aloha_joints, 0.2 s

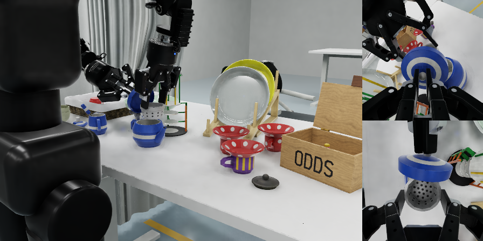R joints 83 -7 -21 79 66 -35 -18, 305 -14 114, 0 26 -97, 100 3 0, 63. L joints -54 30 20 -60 2 -56 -26, 307 64 131, 5 -96 -29, -73 16 -66, 13. Camera -315 -654 304, 73 64 -26, 66 -75 0
[-0.934, 0.518, 0.355, -1.048, 0.029, -0.985, -0.449, 0.14, 1.449, -0.116, -0.365, 1.378, 1.145, -0.608, -0.322, 0.72]

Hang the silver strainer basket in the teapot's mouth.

[-0.934, 0.518, 0.355, -1.048, 0.029, -0.985, -0.449, 0.07, 1.416, -0.026, -0.390, 1.292, 1.211, -0.596, -0.268, 0.25]
